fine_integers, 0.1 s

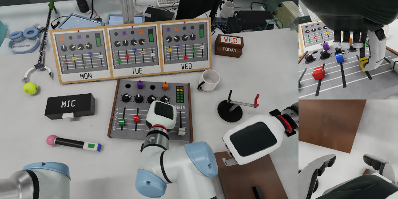R 208 -320 149, 0 0 -100, -26 97 0, 51, tips 30 98 209, 31 163 208, 11 102 144, -14 105 142, -31 108 141. L 385 -100 70, 3 -2 -100, 98 -20 3, 24, tips -29 99 211, -31 138 211, -14 98 148, 10 103 143, 26 109 141. Camera 157 -4 779, 46 -5 -89, -12 -99 0
20788,-31958,14943,-4079,31140,-10,5145,2983,9761,20859,3066,16251,20824,1094,10220,14413,-1400,10462,14220,-3140,10788,14134,38462,-9977,6972,24125,19654,159,2448,-2901,9914,21052,-3122,13836,21116,-1450,9779,14788,973,10344,14331,2644,10872,14078

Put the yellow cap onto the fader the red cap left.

20790,-31973,14937,-4058,31152,-36,5309,2968,9800,20844,3057,16166,20815,1094,10220,14412,-1400,10462,14218,-3140,10788,14134,38410,-9910,6673,24134,19667,172,968,-2914,9871,21075,-3123,13839,21117,-1450,9779,14787,973,10344,14328,2640,10870,14060
